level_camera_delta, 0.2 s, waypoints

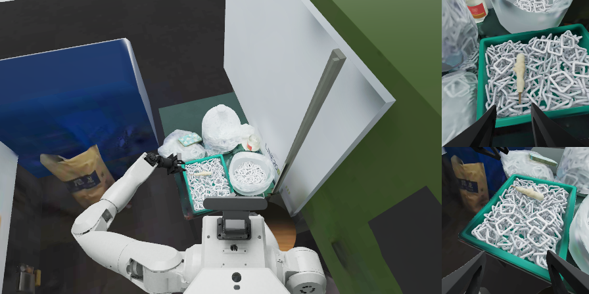R 34 1337 497, -59 48 65, 76 7 64, 70. L -200 1341 705, 76 63 15, 14 6 -99, 41. Camera 1509, 1 85 53, 100 -1 0

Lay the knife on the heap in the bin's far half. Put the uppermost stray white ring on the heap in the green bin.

R501499501500500500501 L501503498499501500501
